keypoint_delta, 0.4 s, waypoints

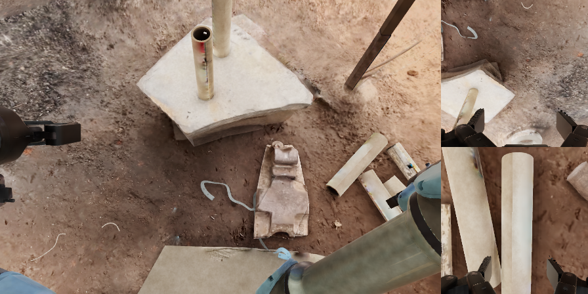R 559 978 232, 2 100 -3, -91 1 -41, 70. L -283 474 231, 1 87 50, -100 -1 3, 88. Camera 907, 0 92 38, 100 0 0

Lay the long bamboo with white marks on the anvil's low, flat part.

R505571481496500497504499500
